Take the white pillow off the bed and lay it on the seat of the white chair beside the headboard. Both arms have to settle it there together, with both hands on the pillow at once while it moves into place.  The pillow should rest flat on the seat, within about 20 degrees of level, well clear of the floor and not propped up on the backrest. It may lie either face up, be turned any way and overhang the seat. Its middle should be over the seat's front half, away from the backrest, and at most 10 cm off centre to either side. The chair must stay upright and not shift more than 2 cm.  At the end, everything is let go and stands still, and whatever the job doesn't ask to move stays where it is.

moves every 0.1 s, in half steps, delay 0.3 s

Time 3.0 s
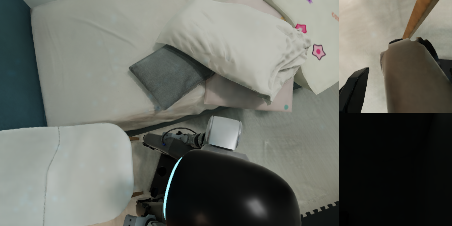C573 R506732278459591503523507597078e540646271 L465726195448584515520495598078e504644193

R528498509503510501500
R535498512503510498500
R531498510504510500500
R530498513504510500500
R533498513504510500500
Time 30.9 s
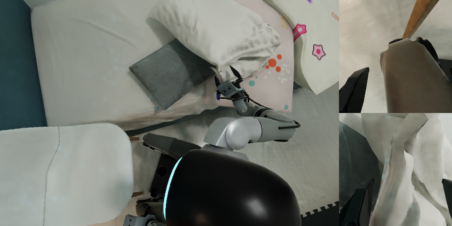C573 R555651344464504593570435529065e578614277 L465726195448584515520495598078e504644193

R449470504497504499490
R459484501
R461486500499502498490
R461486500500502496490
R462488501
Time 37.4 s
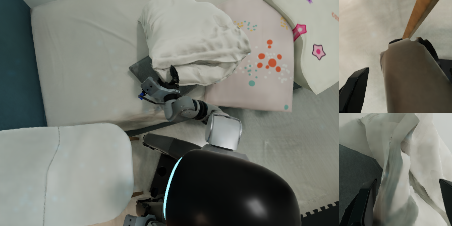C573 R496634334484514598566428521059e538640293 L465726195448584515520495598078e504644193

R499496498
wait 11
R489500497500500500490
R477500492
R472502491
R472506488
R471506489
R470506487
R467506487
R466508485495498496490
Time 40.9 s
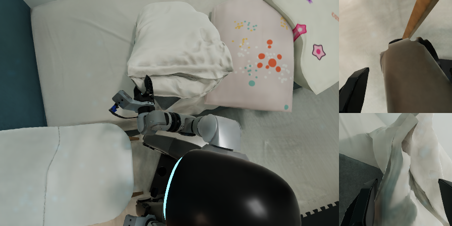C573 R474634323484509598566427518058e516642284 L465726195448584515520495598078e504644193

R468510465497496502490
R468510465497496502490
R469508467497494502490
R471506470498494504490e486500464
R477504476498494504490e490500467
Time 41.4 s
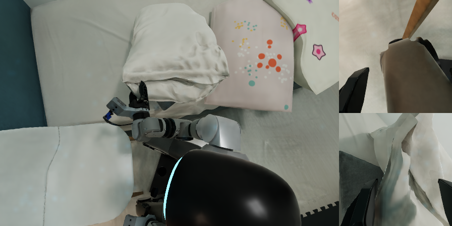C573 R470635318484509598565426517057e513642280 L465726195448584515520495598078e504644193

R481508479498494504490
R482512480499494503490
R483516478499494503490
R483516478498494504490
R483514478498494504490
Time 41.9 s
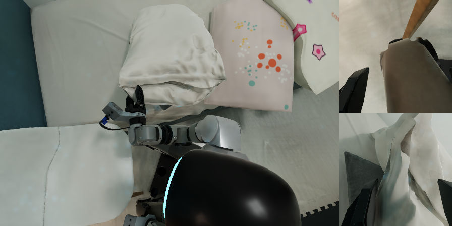C573 R467637315483508598565426517056e512642275 L465726195448584515520495598078e504644193

R483514478499494505490e501502469
R483512478497494506490e500502468
R485508481499494505490
R484506484499494505490
R485508481498494504490
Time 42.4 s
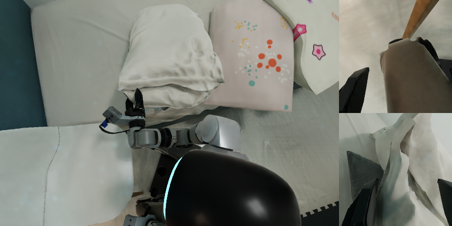C573 R466640313484507598565425516056e512642273 L465726195448584515520495598078e504644193

R485510481498496504490
R485510481498494504490
R485508481498494504490
R485508481497494506490e500500477
R485510481497494506490e501500474
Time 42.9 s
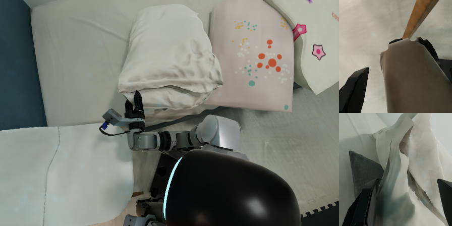C573 R465641313483506598565425515056e513643270 L465726195448584515520495598078e504644193

R485508481497494506490
R485508481498494504490
R485510481498494504490
R484510479498494504490
R486508480496494505490
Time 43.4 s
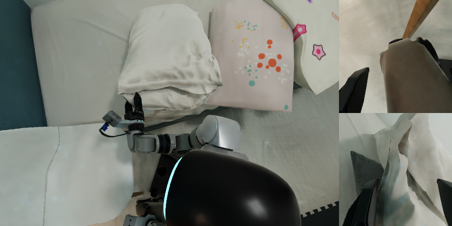C573 R465643312484504599566426514055e513643268 L465726195448584515520495598078e504644193

R487504482495494503490
R487504482495494503490
R487504482495494503490
R486504483495494503490
R488502486496494505490
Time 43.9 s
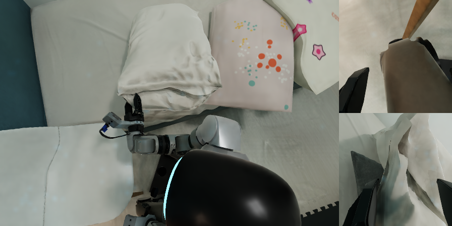C573 R465643311484503599566426513055e513643268 L465726195448584515520495598078e504644193

R490500490498494504490
R492500493497496502490
R495500496
hold
hold
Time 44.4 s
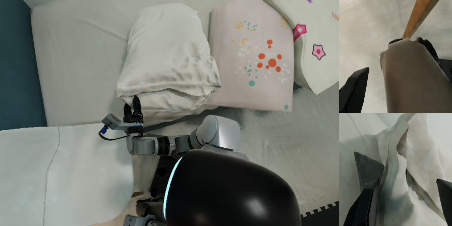C573 R463644310482504598566427515054e513643267 L465726195448584515520495598078e504644193

hold
R500502500500500500526
R500502500500500500526
R505496504504502500519
R510492510507506500500
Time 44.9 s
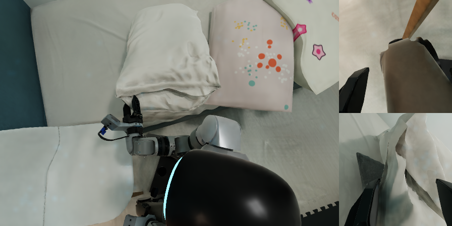C573 R463644309480506598566427518056e513642267 L465726195448584515520495598078e504644193

R510492510507506500500
R508494507506504499500
R506496506
R505498504
R504500502
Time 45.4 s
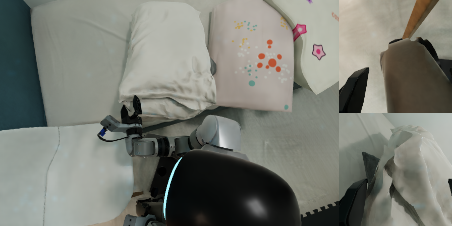C573 R462645308479507598567428520077e513642266 L465726195448584515520495598078e504644193

hold
hold
hold
hold
R500502500 L502488499500504507500
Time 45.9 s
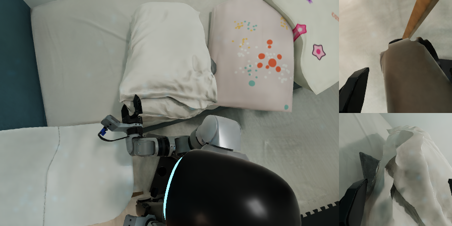C573 R463644309480506598566427518078e513642266 L465726195448584515520495598078e505644193

R500506500 L503476498498506513500
R500506500 L493474504499506514500
R500506500 L483470510500508516500
R498506501 L492468507500508516500
R498506501 L499464503498508517500
R498506501 L496462505498510520500
R499504498 L491472505497508515500
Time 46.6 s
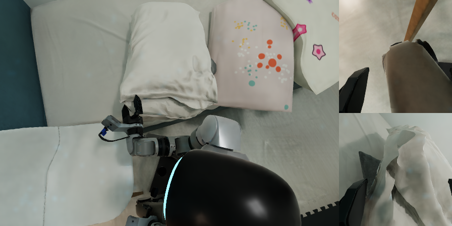C573 R463645309480506598566427517078e513643266 L466722194442580516523497597078e514645191

R499504498 L493472504498508517500
R497506499 L498468501498508517500
R497506499 L500464500498508520500
R497508499 L498460501498508520500
R499506498e502500487 L497470502499506514500
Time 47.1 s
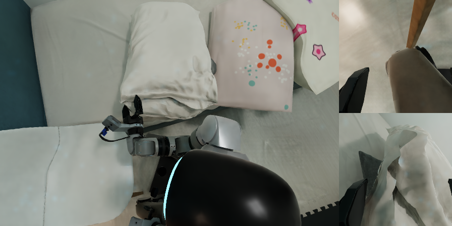C573 R463646309480505598566427517078e513643266 L467716194435573518529502596078e521644189

R499506498e502500487 L498470501499508514500
L500470500498508517500
R497504499 L503464498498510520500
R496506498 L502462499498510520500
R495506496 L499470498497506515500
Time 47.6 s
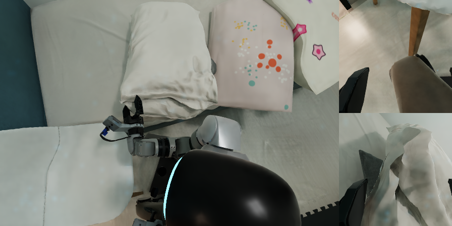C573 R463647309481505598566427517078e514643265 L467709194428566521533506594078e527642188

R495504496 L499470498497506515500
R495504496 L502468496497506515500
R497506495 L504464495497508518500
R497506495 L502462496498510520500
R498504497 L502472496497506515500
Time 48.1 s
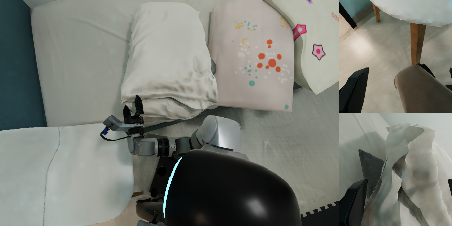C573 R463647310481505598566426516078e514643265 L468703194422557525538512592078e530641186

R496504498 L505472497498506513500
R498506497 L507472496496506514500
R498508497 L505464497498510517500
R498508497 L503462498498510520500
R496506498 L504474495498506513500
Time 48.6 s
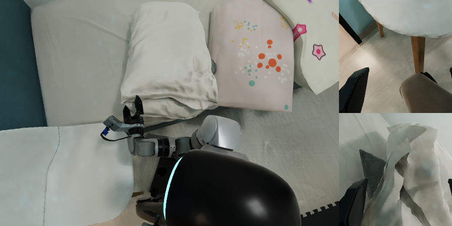C573 R463648309481505598566427516078e514643265 L468697194417548529541518589078e532639185

R498506497 L505476497501508511500
R498504497 L502472499504510511500
R498502497 L503466501505512513500
R498502497 L503468501507510512500
R498502497 L501470506509514508500
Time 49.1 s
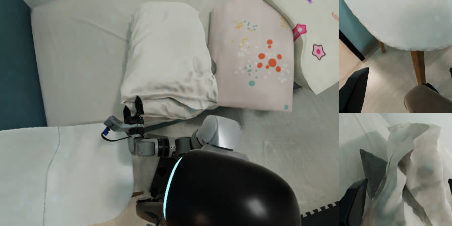C573 R463649310481505598566427516078e514643265 L468690196415539536546522586078e533638183

R496502498 L497472511513516506500
L495472515515516505500
L496478509512510505500
L496480509511512503500
L495478512514514504500
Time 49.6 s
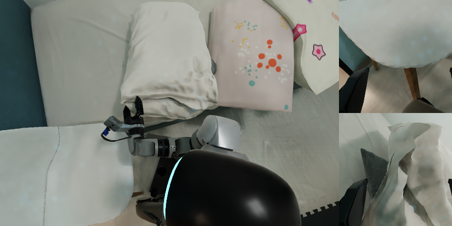C573 R463649309481505598566427517078e514643265 L468684199418529549555520581078e532637181

L494474513515516503500
L497482506511510503500
L495482507511512503500
L494480510512514505500
L494478510513514502500
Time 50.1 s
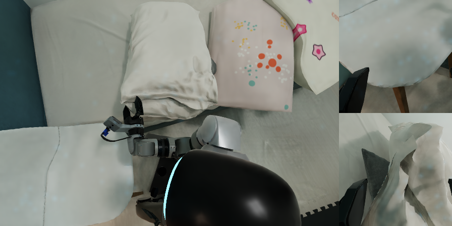C573 R463649309481506598566427517078e514643265 L467679203424522561564514575078e529638179

L495480507513510502500
L495482507511510503500
L494482506511510503500
L495484503508508502500
L497486502507508500500
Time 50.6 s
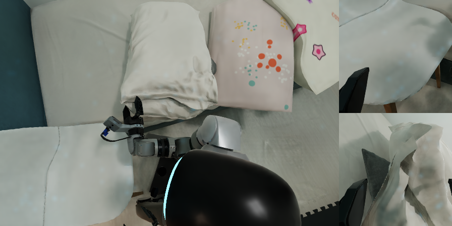C573 R463649309481506598566427517078e514643265 L466675206431514571572508569078e526638178

L496488505505508501500
L495488503506506503500
L496490500505504501500
L496492498505502501500
L497492499504504500500
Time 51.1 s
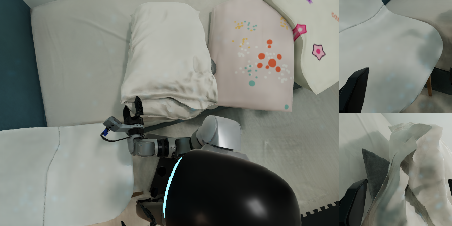C573 R463649309481506598566427517078e514643265 L465672209437508577578505563078e523638178

L497492499505502501500
L497492499504504500500
L495490499504502502500
L497492499503504501500
L496490500504502502500
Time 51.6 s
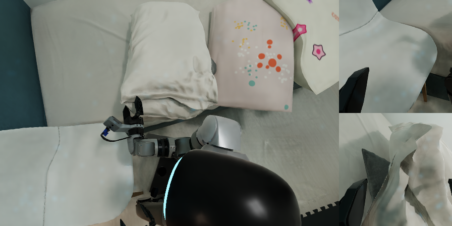C573 R463649309481506598566427517078e514643265 L464670210440504580580503559078e521639178

L496492500505504501500
L496490500505504501500
L497492499
L497492499503502501500
L496490500504504502500
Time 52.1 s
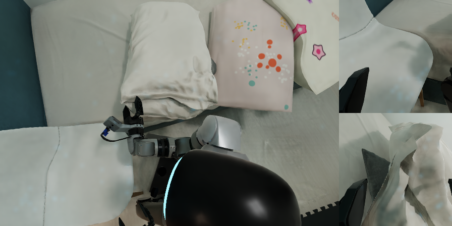C573 R463649309481506598566427517078e514643265 L464668212444501583583503556078e520639178

L495494496
L496498493
L498500492
L499498494
L499498494
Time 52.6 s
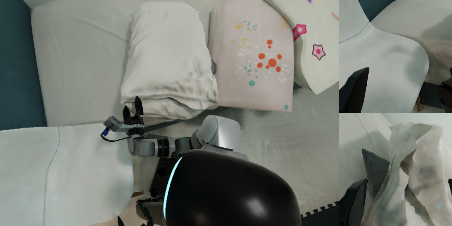C573 R463649309481506598566427517078e514643265 L464667213447498585585502553078e519639178

L497498495
L498498497
hold
hold
hold
R500498488
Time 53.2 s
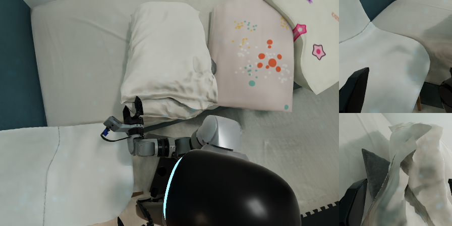C573 R463649309481506598566427517078e514643265 L463667212446499584584502554078e519639178

R500496477
R502494476
R502492476502498499500
R503490473503496501500
R503488468503494501500
R502488467504492500500
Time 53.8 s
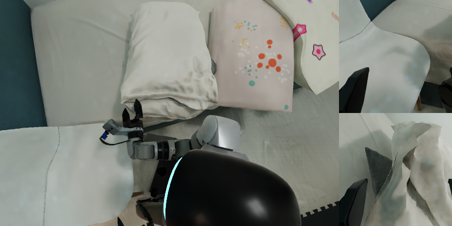C573 R462649306480507598566428519078e514643263 L463667212446499584584502554078e519639178

R503490477504494500500
R500492479503482501500
R498496480503468501500e543516510
R495496475504458502500e554520522
R494492473505456504500
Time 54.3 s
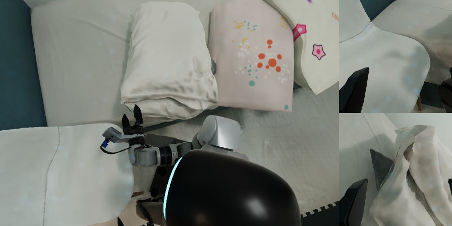C573 R462648300474507596565428522078e517643261 L463667212446499584584502554078e519639178

R492492474503454505500
R494494473500454504500
R496498472498454504500
R496502470496454505500
R503512473489462504500
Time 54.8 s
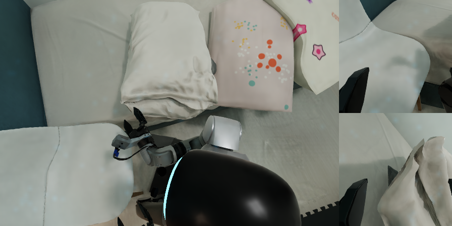C573 R462649295446505584555427540078e527646267 L463667212446499584584502554078e519639178

R507520475483470503500
R510522481481476504500
R513524486481482504500
R515526489479486503500
R517528493479488503500
